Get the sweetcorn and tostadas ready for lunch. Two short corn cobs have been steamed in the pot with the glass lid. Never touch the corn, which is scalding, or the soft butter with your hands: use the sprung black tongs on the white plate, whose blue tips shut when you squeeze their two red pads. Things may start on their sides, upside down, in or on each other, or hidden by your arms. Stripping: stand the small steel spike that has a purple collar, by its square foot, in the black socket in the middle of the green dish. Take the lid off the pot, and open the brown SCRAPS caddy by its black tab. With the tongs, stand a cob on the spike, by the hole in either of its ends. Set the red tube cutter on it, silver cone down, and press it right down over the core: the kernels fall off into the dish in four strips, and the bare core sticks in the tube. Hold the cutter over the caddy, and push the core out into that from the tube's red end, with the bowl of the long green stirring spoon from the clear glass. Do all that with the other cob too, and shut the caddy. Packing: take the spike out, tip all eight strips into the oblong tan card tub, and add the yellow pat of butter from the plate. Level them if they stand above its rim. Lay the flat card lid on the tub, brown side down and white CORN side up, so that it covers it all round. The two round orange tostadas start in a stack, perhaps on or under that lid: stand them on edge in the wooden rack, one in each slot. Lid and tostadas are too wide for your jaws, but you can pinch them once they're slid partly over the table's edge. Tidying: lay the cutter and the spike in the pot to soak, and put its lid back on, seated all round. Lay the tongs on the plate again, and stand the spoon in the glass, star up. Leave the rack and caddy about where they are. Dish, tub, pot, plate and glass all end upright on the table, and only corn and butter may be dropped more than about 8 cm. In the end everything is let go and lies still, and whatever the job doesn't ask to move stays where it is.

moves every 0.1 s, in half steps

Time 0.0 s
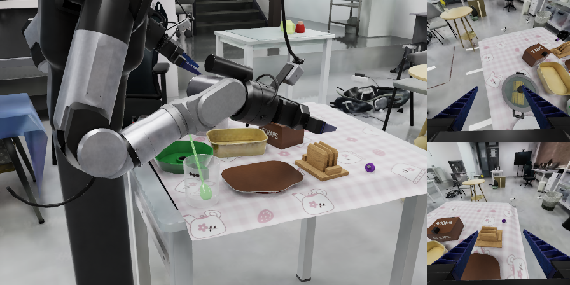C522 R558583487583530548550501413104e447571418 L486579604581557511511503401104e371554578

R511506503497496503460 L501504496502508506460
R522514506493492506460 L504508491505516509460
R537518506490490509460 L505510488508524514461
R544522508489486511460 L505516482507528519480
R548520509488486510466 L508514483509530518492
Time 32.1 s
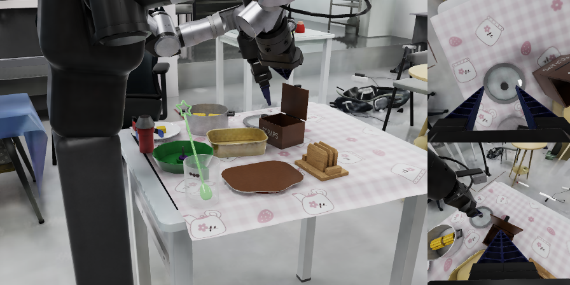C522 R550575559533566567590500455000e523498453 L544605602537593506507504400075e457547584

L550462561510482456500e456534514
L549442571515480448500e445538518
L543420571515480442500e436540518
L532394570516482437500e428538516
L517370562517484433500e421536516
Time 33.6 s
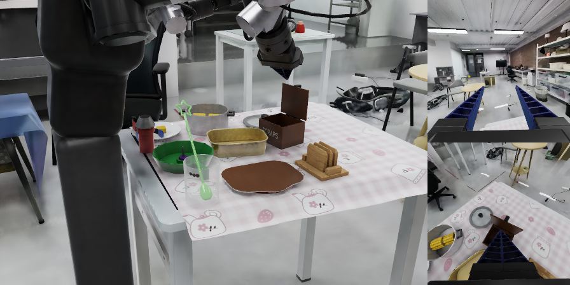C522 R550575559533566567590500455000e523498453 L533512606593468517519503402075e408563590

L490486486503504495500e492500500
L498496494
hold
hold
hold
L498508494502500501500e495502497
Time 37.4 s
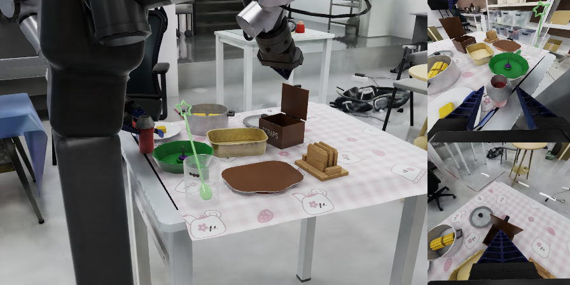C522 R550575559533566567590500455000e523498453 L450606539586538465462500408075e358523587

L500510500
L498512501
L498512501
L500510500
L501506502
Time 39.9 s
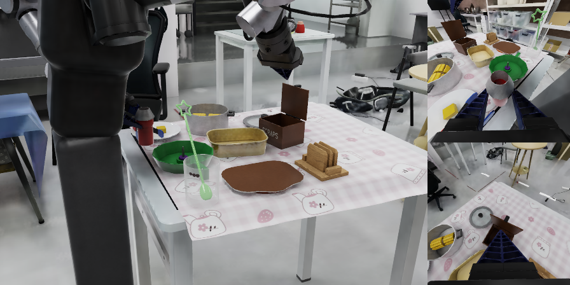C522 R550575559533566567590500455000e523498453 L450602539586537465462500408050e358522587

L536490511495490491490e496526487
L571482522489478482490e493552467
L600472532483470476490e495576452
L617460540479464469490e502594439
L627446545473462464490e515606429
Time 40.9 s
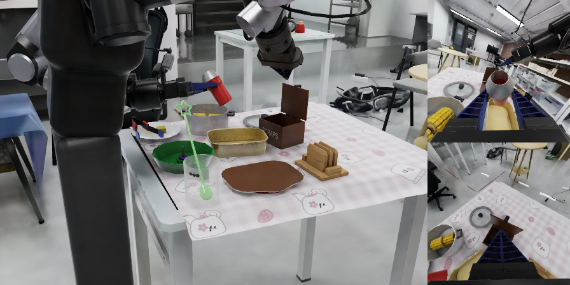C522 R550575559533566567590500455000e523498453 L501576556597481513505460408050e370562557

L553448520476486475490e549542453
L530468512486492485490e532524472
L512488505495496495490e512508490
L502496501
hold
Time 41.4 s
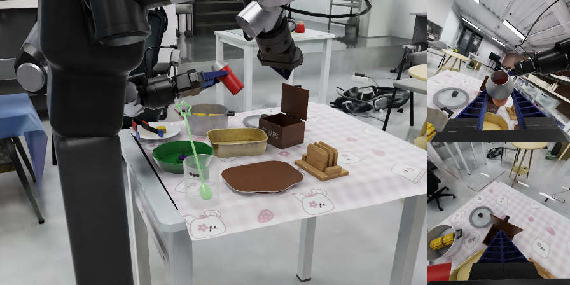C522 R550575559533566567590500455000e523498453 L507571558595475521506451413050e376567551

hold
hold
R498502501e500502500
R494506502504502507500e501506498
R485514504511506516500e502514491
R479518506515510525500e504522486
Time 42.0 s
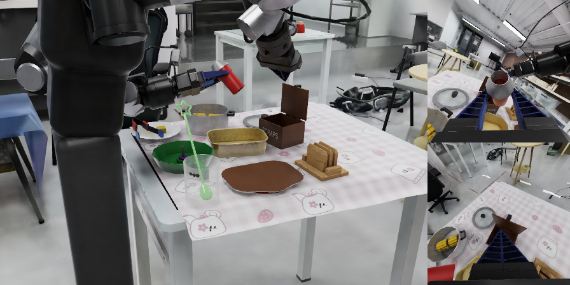C522 R548577559530565570588510453000e523500452 L507571558594475521506451413050e376567551

R471522506519512532500e503528482
R467522507523516537500e504534478
R462524505525516543500e503538474
R455522504526516549500e502542470
R454520500525520553500e500544469
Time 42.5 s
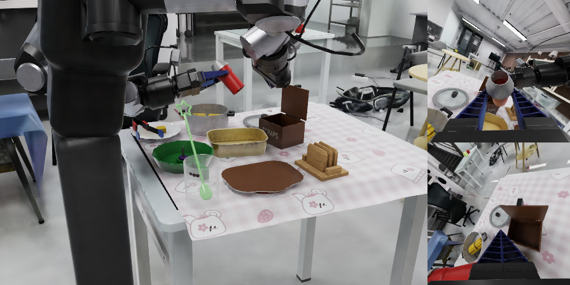C522 R538582561517558580567553447000e524509445 L507570558594475521506451413050e376567551

R451516497527520559500e497546466
R451510495527520561500e494546462
R454508490526522563500e491546461
R451502487527518565500e489546461
R455498481525518566500e487542460
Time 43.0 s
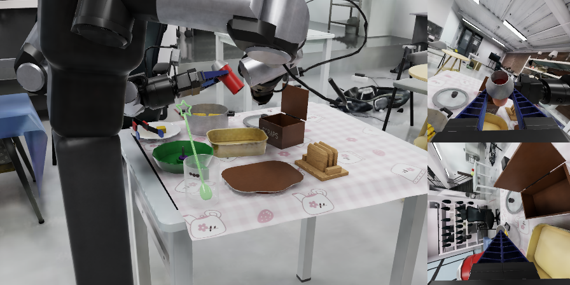C522 R525584559503542591513590458000e522521436 L507570558594475521506451413050e376567551

R463494479522518564500e485542461
R460490476522514564500e481540462
R465488472521512561500e479538462
R469486471518510557500e479534462
R471484471517508553500e480530466
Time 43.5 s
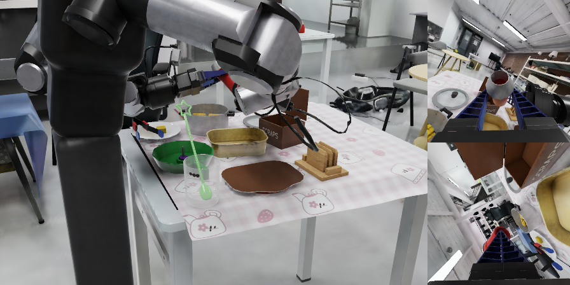C522 R517581552496524597456587476000e517531426 L507570558594474521506451413050e376567551

R473480472516506550500e479524471
R474480474514504544500e482522474 L502504499
R476478480514502536500e483518478 L502506499
R477478484513500530500e487514483 L500506500
R491490484508502521500e490510486
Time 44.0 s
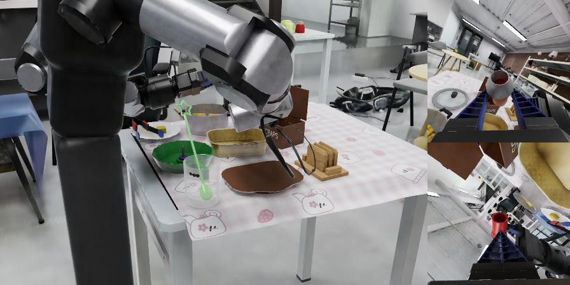C522 R512577546493511599428568487000e513535420 L507570558594474521506451413050e376567551

R495494491505502511500e493506491
R498496499e497502497
hold
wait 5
R500500500500500500540
R500500500500500500540
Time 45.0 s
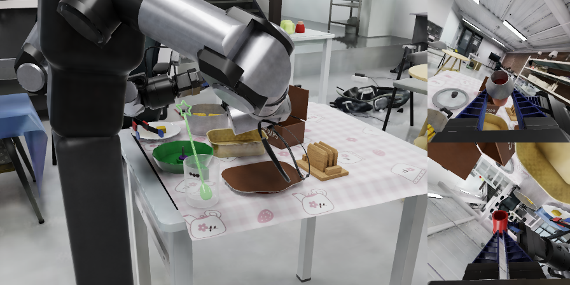C522 R511576545493510599426566489021e512536419 L507570558594474521506451413050e376567551

R500500500500500500540
R500500500500500500535
R500500500500500500521
R500500500500500500508
hold
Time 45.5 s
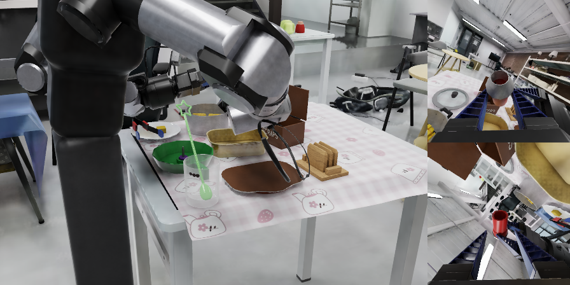C522 R511576545493510599426566489064e512536420 L507570558594474521506451413050e376567551

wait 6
R499502517
R499502534
R501502525
R504500522
R503502524
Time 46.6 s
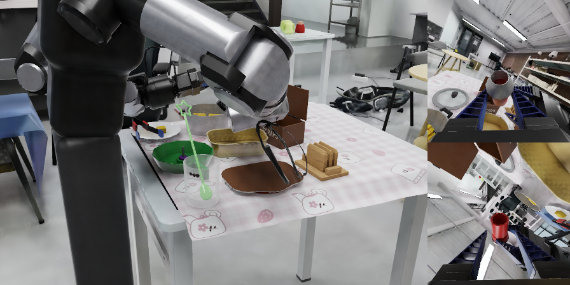C522 R511577551493509599425566489065e513539423 L507570558594474521506451413050e376567551

R501500525
R503502518
R502502516
R502500516
R500500516
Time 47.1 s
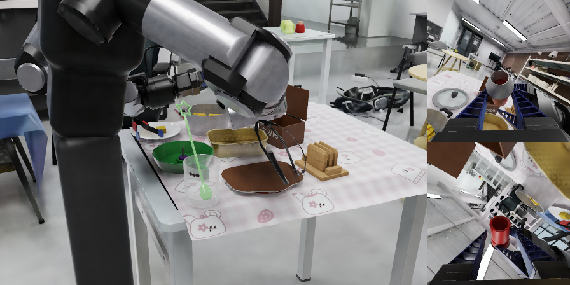C522 R510577555493509599425566489065e513540427 L507570558594474521506451413050e376567551

R502500516
R503500510
R503500503
hold
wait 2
R501500502500500500460
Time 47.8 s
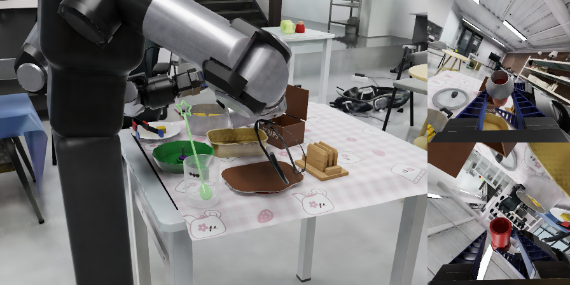C522 R510577557493509599426566489058e513541428 L507570558594474521506451413050e376567551

R501500502500500500460
R500500500498500501460
R500500500498500501460
R500500500500500500460
R500500500500500500460
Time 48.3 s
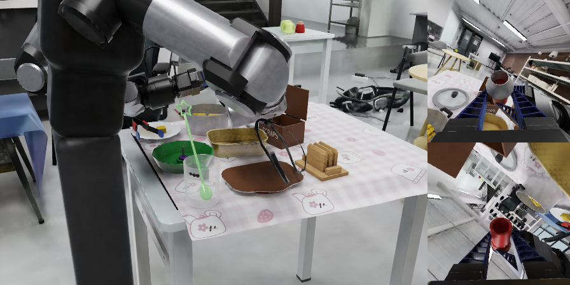C522 R510578557493510599426566488042e513541428 L507570558594475521506451413050e376567551

hold
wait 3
L500500500500500500526
L500500500500500500526
L500502500500500500522
L500502500500500500505
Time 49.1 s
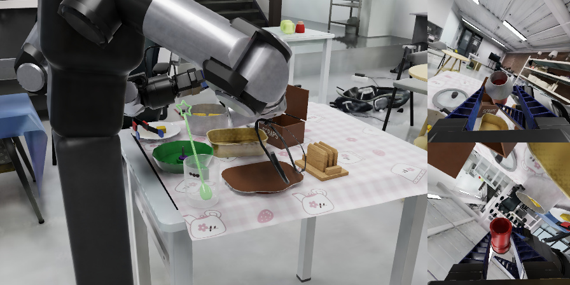C522 R511578557493510599426566488042e513541429 L507570558594474521506452413074e375567551

hold
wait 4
L478506496
L458512491
L442502487
L442486487
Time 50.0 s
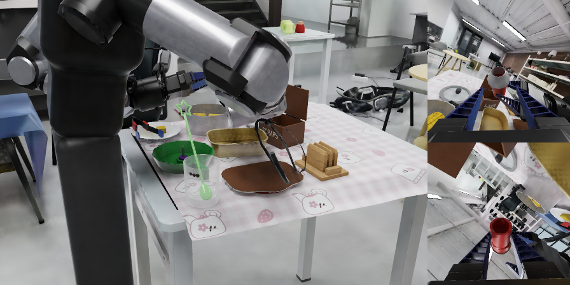C522 R511578557493510599426566488042e513541429 L498571556594474521506452413075e370562552

L453480488
L451462489
L442442487
L462460492
L489488499
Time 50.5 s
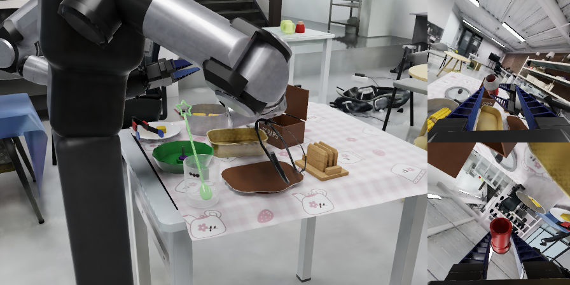C522 R511578557493510599426566488042e513541429 L487562554594474521506451413075e359553552

hold
hold
L498498499e499498502
L495500497506504498500e497496511
L492504494514510498500e498494523
L489510491522516498500e498490538
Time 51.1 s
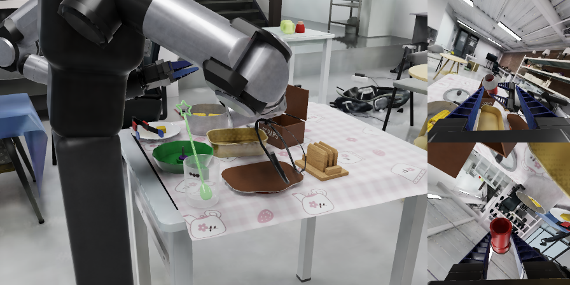C522 R511578557493510599426566488042e513541429 L486563553595472514500458409075e359551556

L484514486526522497500e499488548
L478522481531528498500e501484556
L473530478535534500500e503478563
L466538476538540502500e507474569
L458548476538544504500e512472571
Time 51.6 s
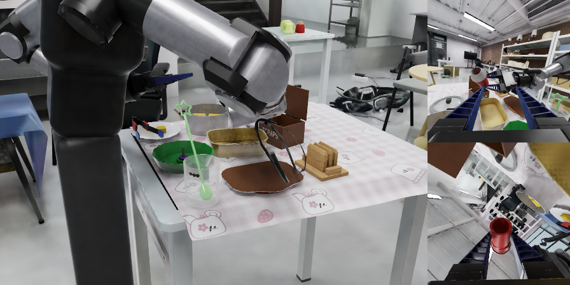C522 R511578557493510599426566488042e513541429 L478570546593473474470486406075e360546572

L450562483538548510500e516468572
L442574493540552516500e518462572
L434584508541552520500e524460570
L428590526541548526500e527458567
L425590544540544530500e527456561
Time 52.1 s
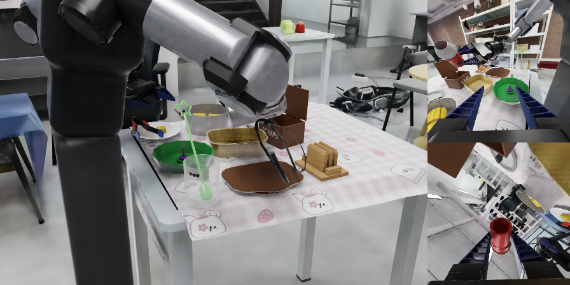C522 R511578557493510599426566488042e513541429 L460591546571506429429506430075e366536590

L426584562538540533500e530458554
L430576578537534535500e530460548
L437564586534528534500e528462540
L447550585531522529500e526466532
L458538578527516523500e522472525
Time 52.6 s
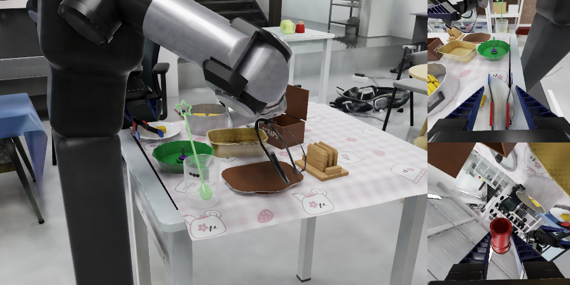C522 R511578557493510599426566488042e513541429 L443608566541547422411499454075e372526601

L469524561520510519500e515478517
L483512536511504511500e509488510
L496504514e503496503
hold
hold
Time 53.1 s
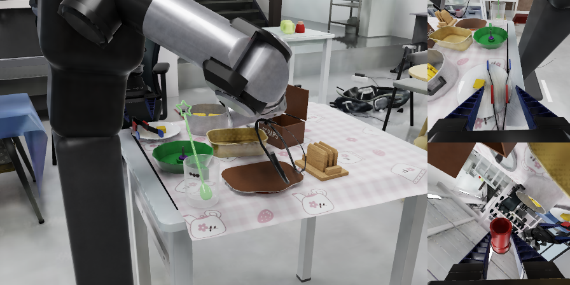C522 R511578557493510599426566488042e513541429 L440610572535555424410497456075e374523603

hold
hold
L500506500499500504483
L500510500496498507483
L500514500497500505490
L500518500
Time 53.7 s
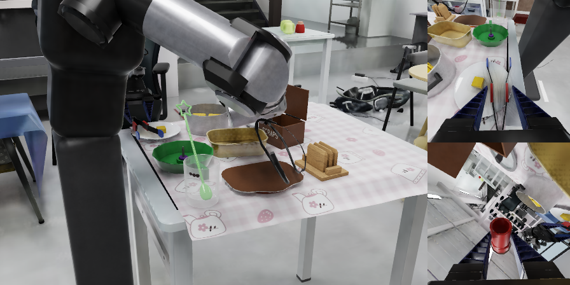C522 R511578557493510599426566488042e513541429 L439613572533556424411493456058e376525603

L499516498499500502500
L499514498
L502510499
L500510500
L499510498
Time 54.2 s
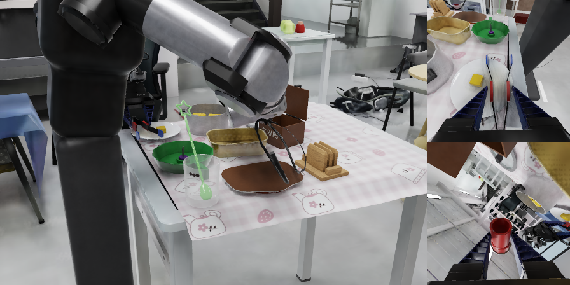C522 R511578557493510599426566488042e513541429 L439616572533556424411491456058e377528603

L499510498
L502508499
L500504500
hold
hold
hold
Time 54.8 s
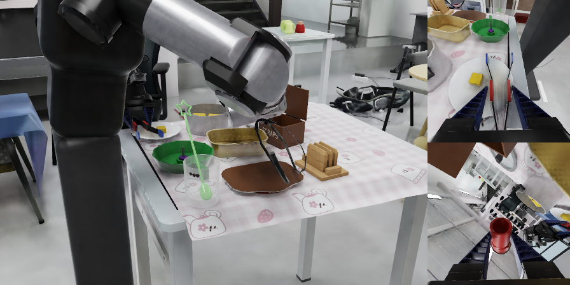C522 R511578557493510599426566488042e513541428 L439617572533556424411492456058e377529603

L499500498498500501478
L499500498498500501478
L502498499500500500488
hold
hold
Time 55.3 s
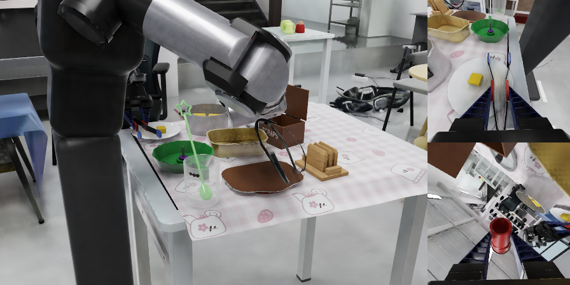C522 R511578557493510599426566488042e513541428 L439617572532555423411491456037e377529603

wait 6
R503498497501500496490e500498500
R509494495504498484490e501496498
R514488492508496469490e502494493
R525480487510498454490e501490489
R532476481511496443490e502486485
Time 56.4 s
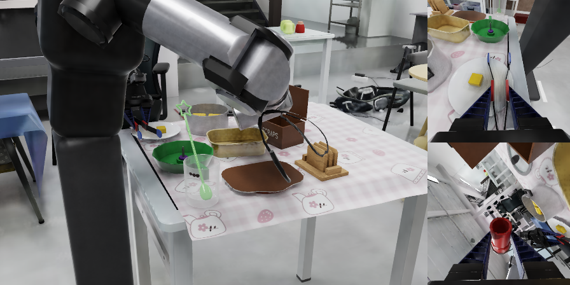C522 R514575554492506600447584491042e513539427 L439617572532555423411491456037e377529603

R532476474513494434490e502486485
R533478470514494423490e503484482
R530480465514492417490e503482481
R528484459514488411490e502480479
R529490455512486409490e500480479
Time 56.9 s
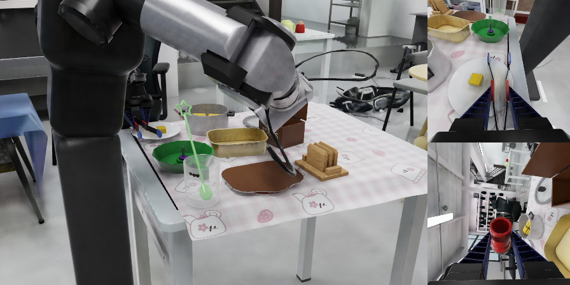C522 R520570545484501599522598502042e514535422 L439617572532555423411491456037e377529603

R528498453509486408490e500478479
R525504449509484408490e500478479
R524512444507480413490e498480480
R526518443504478418490e499480482
R526524443504478424490e499480482
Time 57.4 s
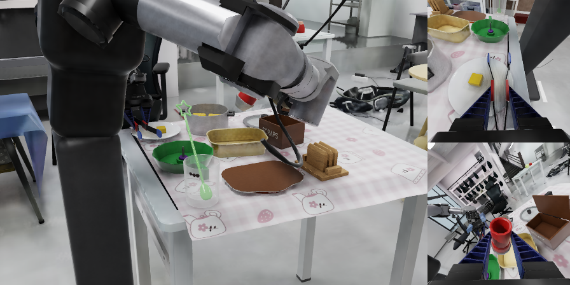C522 R524572532471511595581555518042e514530417 L439617572532555423411491456037e377529603

R524524444501478431490e497480482
R524522445499480438490e498482484
R524520452500482448490e498484486
R520518459499486459490e497488490
R517514470498490471490e498490492
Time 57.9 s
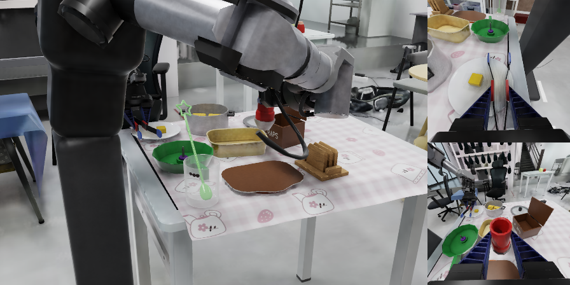C522 R530579518464530589593504536042e513525413 L439617572532555423411491456037e377529603

R510506483500494484490e499496498
R506504492498498494490e500498500
R504500499
hold
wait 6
L500476500
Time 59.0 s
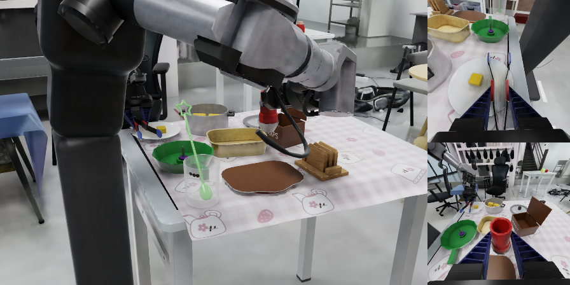C522 R531580516464532588593500538042e513525412 L439616572532555423411491456037e377527603

L500450500
L499424498
L497406497
L497400497
L497402497
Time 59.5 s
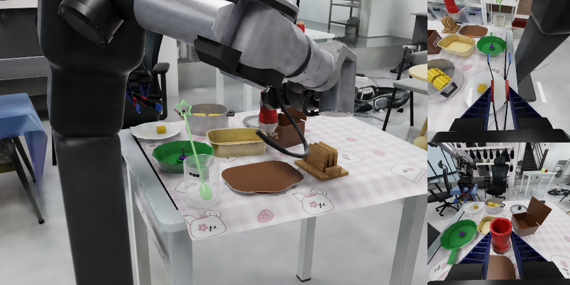C522 R531580516464532588593500538042e513525412 L440594572533555423411491455037e374509605

L498446499
L496486499
hold
hold
L501500498501504498500e500502500
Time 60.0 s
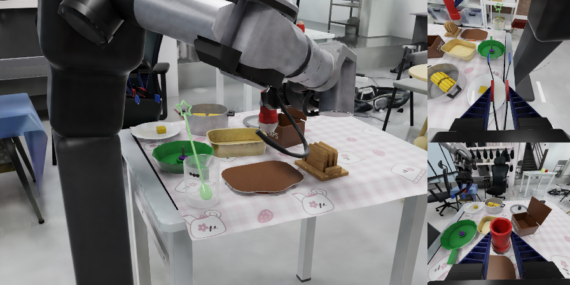C522 R531580516464532588593500538042e513525412 L439590572532556423411491456037e373505604

L504498491507514488500e495510497
L510496485514526475500e490518494
L520494482521538465500e490526493
L526494482529546455500e490534493
L536494486535552449500e489540491
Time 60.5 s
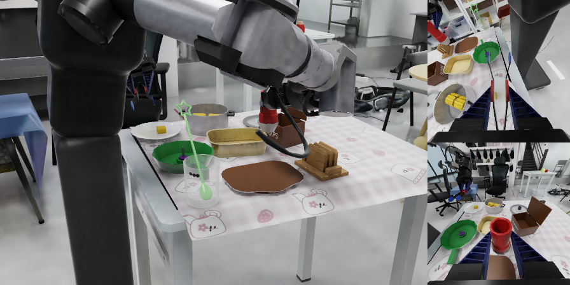C522 R531580516464532588593500538042e513525412 L443590569525563426404525488037e371511602

L544494494543556444500e491548490
L555492505547558439500e495554491
L564488515552558440500e499556490
L573482523556552441500e504556491
L578474528557546443500e506554490
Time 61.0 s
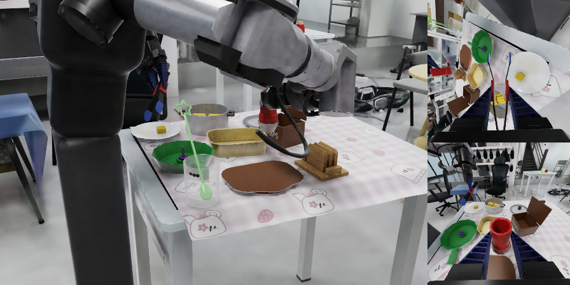C522 R531580516464532588593500538042e513525412 L458588573530580448439558554037e370524600

L575468531554540449500e510550491
L571462532550532457500e513544494
L560460529544524463500e513538494
L545466521532518472500e509528495
L526478511518510484500e508516498
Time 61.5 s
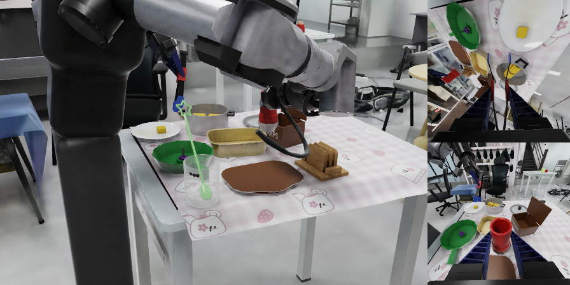C522 R531580516464532588593500538042e513525412 L473580580547583471473545585037e372533598

L512490505507504494500e504508499
L504498501
hold
hold
hold
L507502504505502496500e500502500
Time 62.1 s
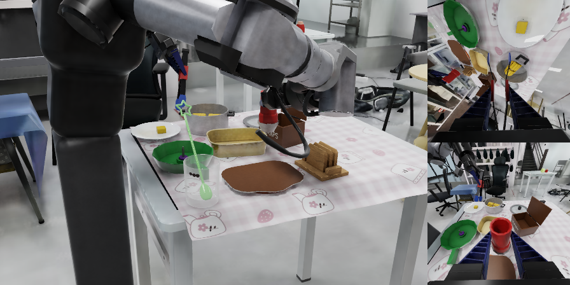C522 R531580516464532588593500538042e513525412 L474579581549583472475543587037e373535598

L522506511514506490500e501508498
L541508513523512479500e505514496
L556506515534520472500e507520494
L561502510539524468500e509522495
L561494504539524468500e509522493
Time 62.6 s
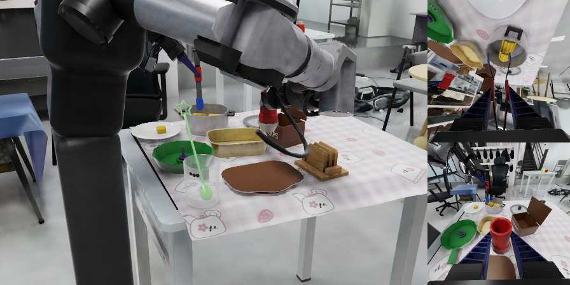C522 R531580516464532588593500538042e513525412 L487580586564576487497519598037e374538597

L555492497536522471500e509520495
L545488491529520477500e507516496
L526492491517512487500e505510496
L511494495507504494500e501504498
L501498496
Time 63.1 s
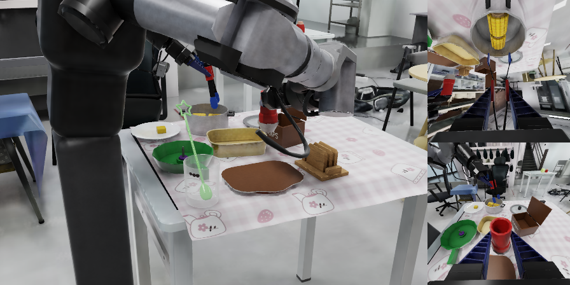C522 R531580516464532588593500538042e513525412 L495579585573568493509500600037e376541596

hold
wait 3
L499524498501502502500
L499546498501504504500
L498538501
L501530502
